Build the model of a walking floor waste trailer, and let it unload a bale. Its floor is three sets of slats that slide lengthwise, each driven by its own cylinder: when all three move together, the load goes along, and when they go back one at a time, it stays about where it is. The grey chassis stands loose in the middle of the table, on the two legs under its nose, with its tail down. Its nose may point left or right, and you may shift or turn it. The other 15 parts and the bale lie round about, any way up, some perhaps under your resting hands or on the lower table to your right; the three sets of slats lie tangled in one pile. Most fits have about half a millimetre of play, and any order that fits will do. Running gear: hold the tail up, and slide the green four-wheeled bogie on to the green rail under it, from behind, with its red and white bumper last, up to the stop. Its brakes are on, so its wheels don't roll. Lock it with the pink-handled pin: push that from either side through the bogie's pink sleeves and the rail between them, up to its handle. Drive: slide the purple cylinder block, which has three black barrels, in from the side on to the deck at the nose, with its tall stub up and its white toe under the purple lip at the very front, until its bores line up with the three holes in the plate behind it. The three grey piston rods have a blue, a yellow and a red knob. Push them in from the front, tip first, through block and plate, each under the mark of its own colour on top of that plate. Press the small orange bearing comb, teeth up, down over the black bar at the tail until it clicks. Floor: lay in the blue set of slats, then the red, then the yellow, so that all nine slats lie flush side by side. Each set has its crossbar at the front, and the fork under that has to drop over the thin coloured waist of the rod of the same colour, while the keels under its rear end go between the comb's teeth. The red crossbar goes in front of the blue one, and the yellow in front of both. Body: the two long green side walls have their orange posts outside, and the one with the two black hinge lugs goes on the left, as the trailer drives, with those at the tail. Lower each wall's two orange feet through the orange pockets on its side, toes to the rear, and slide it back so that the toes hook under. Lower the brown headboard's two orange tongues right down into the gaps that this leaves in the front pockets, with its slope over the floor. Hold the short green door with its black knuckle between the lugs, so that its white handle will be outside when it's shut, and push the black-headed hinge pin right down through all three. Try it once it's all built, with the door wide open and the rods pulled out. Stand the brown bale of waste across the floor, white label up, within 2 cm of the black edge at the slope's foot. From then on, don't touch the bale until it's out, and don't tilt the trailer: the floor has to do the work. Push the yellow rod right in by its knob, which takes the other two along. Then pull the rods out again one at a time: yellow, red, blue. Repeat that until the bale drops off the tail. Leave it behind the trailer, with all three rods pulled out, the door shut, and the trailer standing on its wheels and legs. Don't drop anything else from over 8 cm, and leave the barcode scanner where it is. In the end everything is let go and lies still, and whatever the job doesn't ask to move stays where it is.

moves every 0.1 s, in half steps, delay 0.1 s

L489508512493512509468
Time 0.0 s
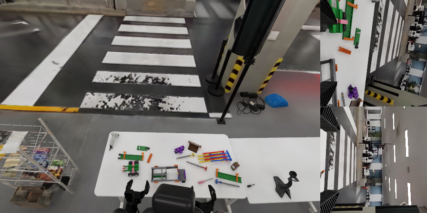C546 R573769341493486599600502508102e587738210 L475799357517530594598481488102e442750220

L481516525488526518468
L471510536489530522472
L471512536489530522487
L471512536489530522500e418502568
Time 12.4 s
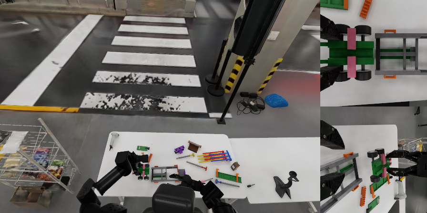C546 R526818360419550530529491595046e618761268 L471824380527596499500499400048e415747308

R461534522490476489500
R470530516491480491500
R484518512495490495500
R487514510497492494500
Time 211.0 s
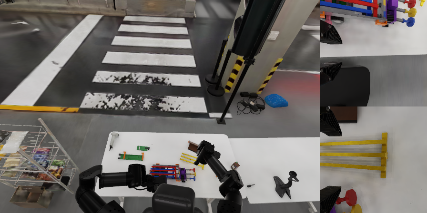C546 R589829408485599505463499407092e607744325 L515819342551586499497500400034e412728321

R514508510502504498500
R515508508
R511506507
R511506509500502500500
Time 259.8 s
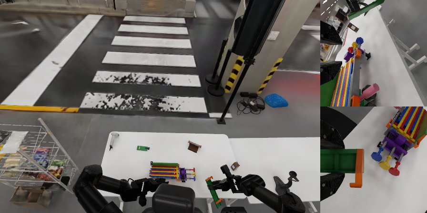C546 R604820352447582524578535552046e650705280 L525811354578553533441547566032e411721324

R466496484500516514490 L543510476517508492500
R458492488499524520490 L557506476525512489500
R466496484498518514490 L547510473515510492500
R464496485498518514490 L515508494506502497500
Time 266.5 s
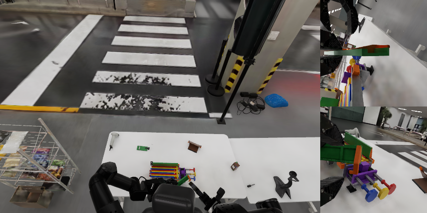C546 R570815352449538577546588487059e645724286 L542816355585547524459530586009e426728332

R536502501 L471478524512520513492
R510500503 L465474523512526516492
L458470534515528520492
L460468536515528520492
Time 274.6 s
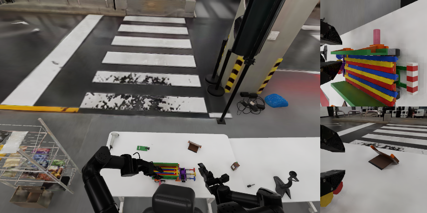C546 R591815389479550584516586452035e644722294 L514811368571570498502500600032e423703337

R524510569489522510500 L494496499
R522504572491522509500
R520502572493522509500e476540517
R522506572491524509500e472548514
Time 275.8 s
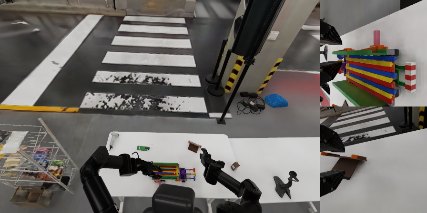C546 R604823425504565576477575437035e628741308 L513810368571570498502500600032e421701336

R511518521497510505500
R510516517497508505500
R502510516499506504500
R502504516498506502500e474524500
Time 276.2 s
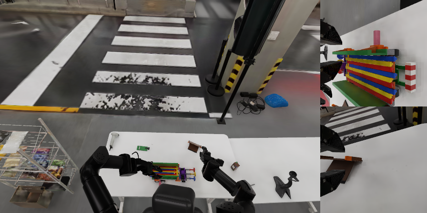C546 R606826429507567574472573437035e621746310 L513810368571570498502500600032e421701336

R500506514e469530498
R501512510499506504500
R505512509496506503500
R501506508
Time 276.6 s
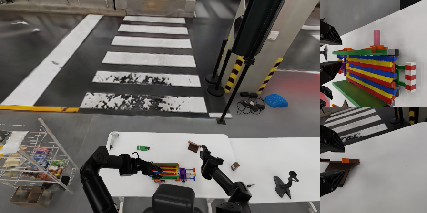C546 R607827432508568573469571437035e617750310 L513810368571570498502500600032e421701336

R499500504e485514496
R496504499e489516491
R494506497
R498504498
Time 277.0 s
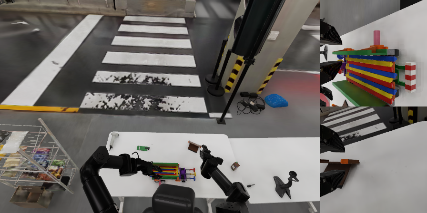C546 R607828433509568573468571437035e615751310 L513810368571570498502500600032e421701336

R496502499
hold
hold
hold
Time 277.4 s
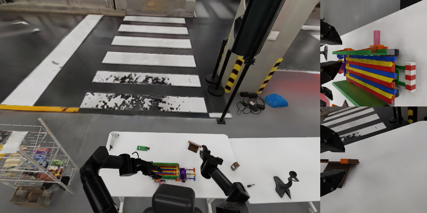C546 R607828433509568573468571437035e615751310 L513810368571570498502500600032e421701336

hold
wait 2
R500514516
R502524528
R504524530
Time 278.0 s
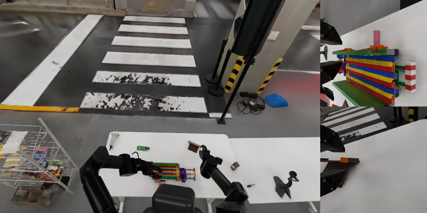C546 R606830435508568572468571437035e613752312 L513810368571570498502500600032e421701336

R507518523e464508519
R507516519e468510514
R506516513
R509508507
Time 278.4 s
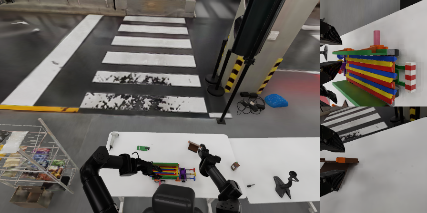C546 R606834439508568572468571437035e606753316 L513810368571570498502500600032e421701336

R506502511
R504506512
R504508514
R504510512
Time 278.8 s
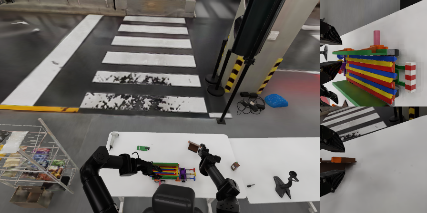C546 R607835441508568572468571437035e603752318 L513810368571570498502500600032e421701336

R503506510
R503502506
hold
hold
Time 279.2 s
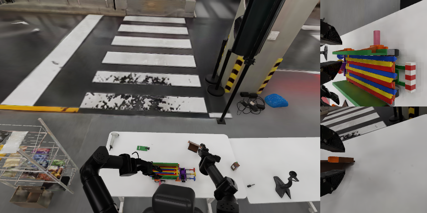C546 R607837442509569572468571437035e601752321 L513810368571570498502500600032e421701336

hold
hold
R500498500502500502466
R500500500502500502466
R502502498500502500475
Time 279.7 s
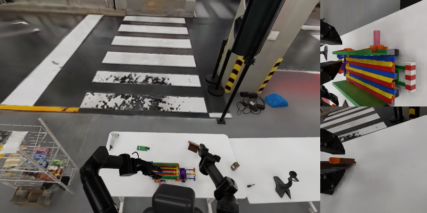C546 R607836443508568573468571438019e601752321 L513810368571570498502500600032e421701336

R504502497498502500490
R502502498498500500490
R502502498500500500490
hold
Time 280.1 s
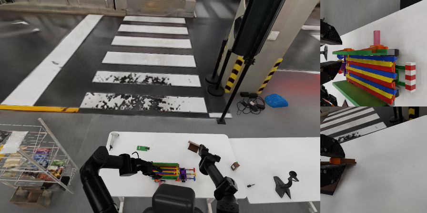C546 R607836443508568573467571438012e601752321 L513810368571570498502500600032e421701336

hold
hold
hold
R499474496
R497446494
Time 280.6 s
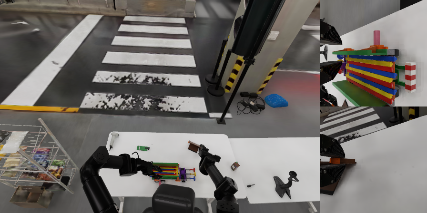C546 R607836442509568572467571437012e602752320 L513810368571570498502500600032e421701336

R483426490508494503490
R467424482515488504490
R468438470513488504490
R463440467515488504490
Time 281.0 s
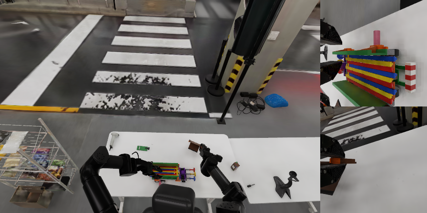C546 R605825437505566575469573439012e612753311 L513810368571570498502500600032e421701336

R461436467517488504490e536510439
R463440463515486504490e532508439
R474456475511492505490
R474458475513492504490 L487496506494494503495
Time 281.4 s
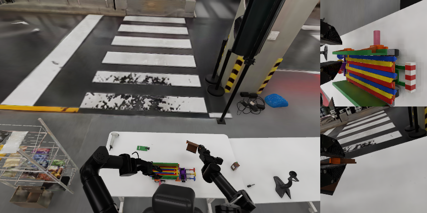C546 R598815430497559581471577443012e620754299 L513810368571570498502500600032e421701336

R463450469517488504490 L475494509487488506495
R458446459519484504490 L468492514485484508500
R470460474513488504490 L479494509491490505500
R468466470513488504490 L479494507488490504500
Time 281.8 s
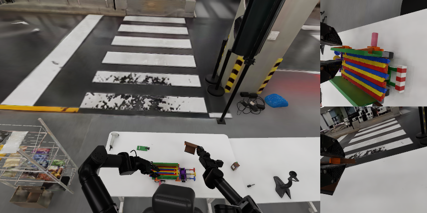C546 R592807423489551585474581448012e625753291 L508809370569573498494508599028e420698335

R461458465519486506490 L475494505483486506500
R451460454521484505490 L467494511483484506500
R470474470513490504490 L481494509490492503500
R465476468515488504490 L478498505488490504500
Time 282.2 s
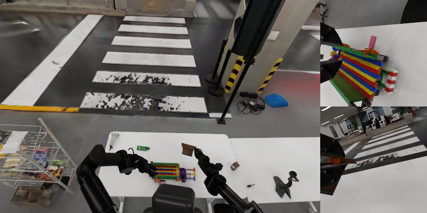C546 R584802415480542588475585454012e629751283 L503808371566575496485519597028e419696334

R457468463521484505490e507498463 L474498503482486504500
R449474452521482505490e507498459 L470498504482484504500
R451476452521482507490 L472500502482484504500
R447476453521480507490 L473500496480486503500
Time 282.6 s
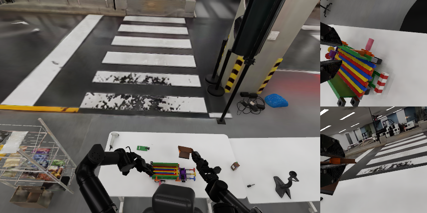C546 R576798406469530590477590463012e631750276 L498808371565576493475530592028e418695334

R452478456519482506490 L475498497480486503500
R451480454519482506490 L477496497480484501500
R449480450521482507490 L481494494480484501500
R451482452521482505490 L483494494480486501500
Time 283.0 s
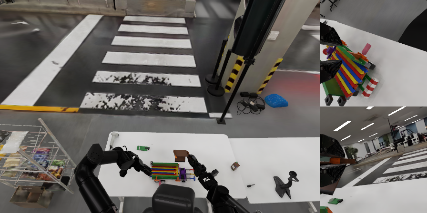C546 R566793397456515589477593473012e633748272 L494807369565575488466543584028e418694333

R451484452519482506490 L487490492482486498500
R451480450521482507490e492508487 L487488492479486497500
R451482452519482506490e490512487 L486488490479486497500
R451484454519484507490 L491486493481486496500
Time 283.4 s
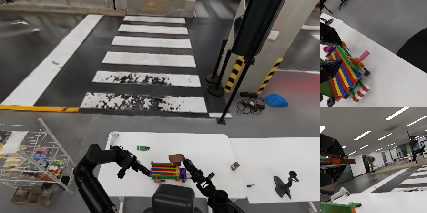C546 R556790386444501583476596483012e632749270 L491805367568572484458555572028e417694332

R451478454521482507490 L493480491479486495500
R449484452519482507490 L495480493479488495500
R448488457521482507490 L495478493481488494500
R443498455523480507490 L499476490479486493500
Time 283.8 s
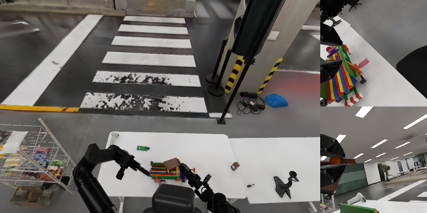C546 R546787377435487575473596493012e630751269 L490801365572566480455567559028e416694332

R450502462519484507490 L499478492481486493500
R453512468519484507490 L499478496481488493500
R449522465521482507490 L501476494481488491500
R451528468519482506490 L503478495483488492500
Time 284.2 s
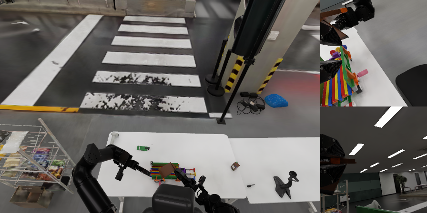C546 R536789368427474563469595504012e624756272 L490795363578559478454577544028e415694331

R456528474517484506490 L503482495483490492500
R463524481515488506490 L504486497485492492500
R468522484511490505490 L504490497489492493500
R474516487508490503490 L504492497491494495500
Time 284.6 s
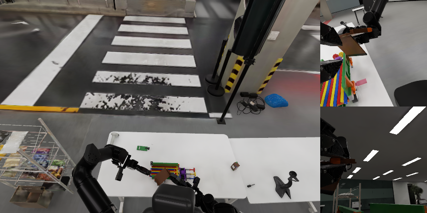C546 R528796362422465552465593511012e617762278 L491791362583551477456584532028e415694331

R481512491508492503490 L502492498491496495500
R483508494508494503490 L502494500494496497500
R487504496505496503490
R492496501 L504494499494496497500
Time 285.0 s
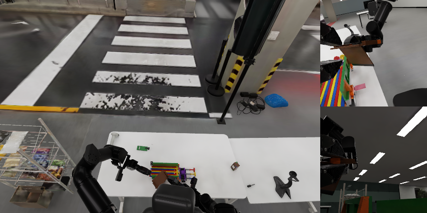C546 R525799359420462547464592513012e612764281 L492790362585548477458587526028e415695331

R496494501 L504490497489494493500
R496492501 L504488497487492492500
R496492501 L506488499487492492500
R496492501 L504490499491494493500
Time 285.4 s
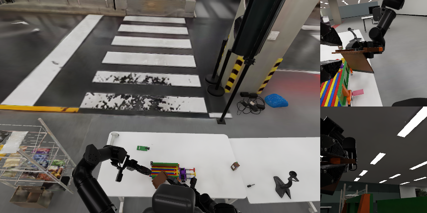C546 R524799359420461547463592513012e612765282 L493787361588542478461591517028e415696331

R496492501 L502496500
R498494502
R498496502
hold
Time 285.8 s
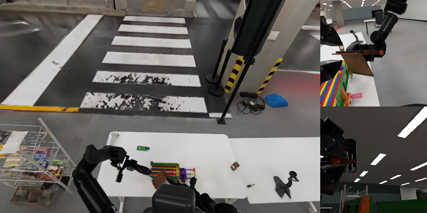C546 R524799360421461546462592514012e612765282 L493786361589539478463592514028e415697331

hold
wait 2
L520510497498500502500
L534518495
L537518491
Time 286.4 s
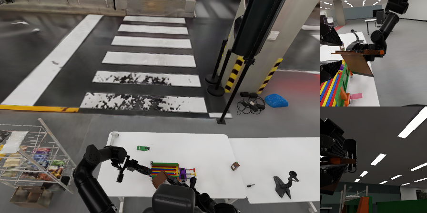C546 R524799360421461546462592514012e611765282 L495787361589540478462592513028e416697332

L529516492
L525512493
L521510493
L514506496
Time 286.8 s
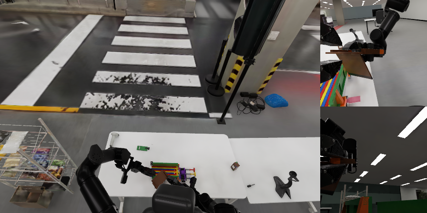C546 R524799360421461546462592514012e611765282 L500790360589540478462592513028e418699334

L512506496
L514506496
L515508494
L515506494
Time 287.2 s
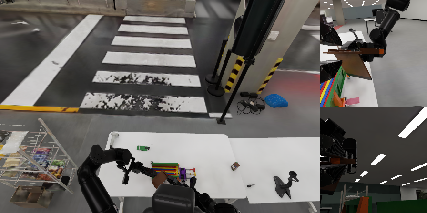C546 R524799360421461546462592514012e611765282 L503791359589540478462592513028e419700334

L514506496
L508502497
L504502499
hold
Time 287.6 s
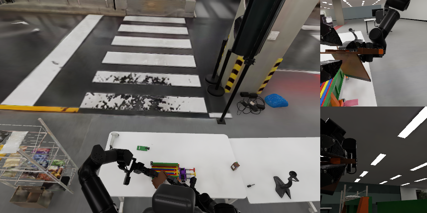C546 R524799360421461546462592514012e611765282 L504792359589540478462592513028e420700335

hold
hold
L502500500500502500473
L502500500500502500473
L500500498500500500482
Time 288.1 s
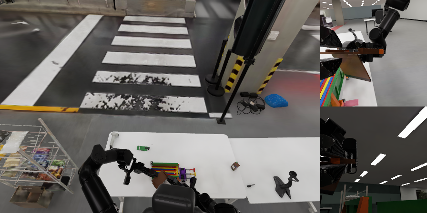C546 R524799360421460546462592514012e611765282 L505792359589540477462592514012e420701335

hold
hold
hold
hold
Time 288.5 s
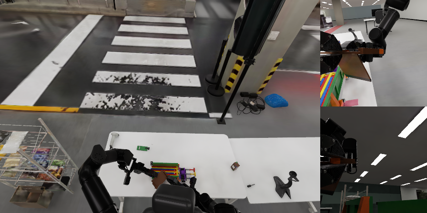C546 R524799359420461546462592514012e611765282 L505792359589540478462592514005e420701335

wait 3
R500500500502500500515
R500500500502500500515
R500500500500500500513
R500502498500500498506
R524514483
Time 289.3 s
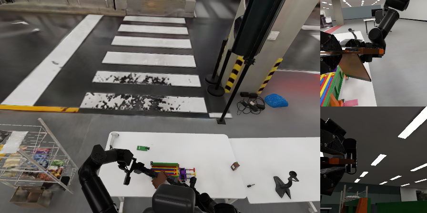C546 R524798360421460546462592514024e612765282 L505792358589540477462592514005e420700335

R550524469
R539526478
R539512478
R555500472
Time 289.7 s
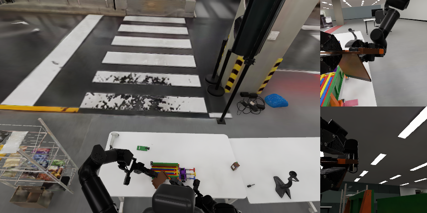C546 R531801356421460546463592515025e614763280 L505792358589540477462592513005e420700335

R559504474
R555494476 L512488482503496510497
R559484476 L525478462508492517497
R569484474 L535462447510494517497
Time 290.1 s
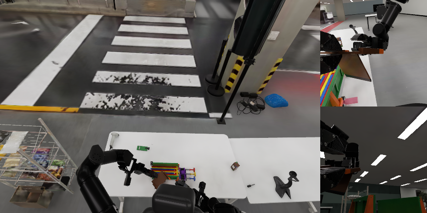C546 R542800351420461546463592514025e620759278 L506792357587545481457589514005e417698333

R542490484 L525474460507498509497
R540490484 L524478470507496509497
R554482479 L527484474508492517497
R571484476 L536472465510492517497
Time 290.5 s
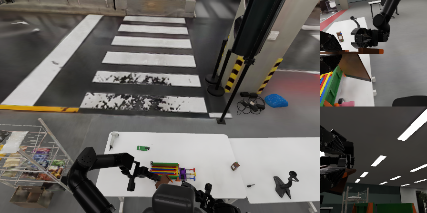C546 R553798347420460546463592515025e626754275 L510788351582555488447583517005e411692327

R542490484e516484486 L523480475507496509497
R540490482e514484484 L524486483507496509497
R554484479 L525492493510492517497
R569484474 L534484485510492517497
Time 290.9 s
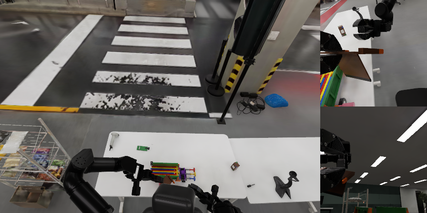C546 R563795344421460546463592514025e631750272 L515785347576564496437576519005e408689324

R543490486 L525486489505498509497
R513498494 L532492498508496515497
L540500513516488526497
L556494509518488528497
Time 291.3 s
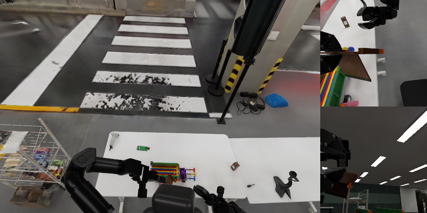C546 R570793341420461546463592514025e634746271 L520784348567574506427565519005e412686327

L556496509516490528497
L554496511516490528497
L554496513518488528497
L554498513518488528497
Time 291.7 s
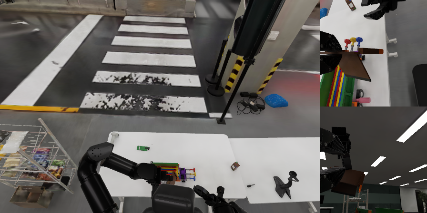C546 R570793341420461546463592514025e634746271 L530784352548585522413545517005e428683337

L556500513516488528497
L555506531518488528497
L557510545518488526497
L535506534510492515497e562526514
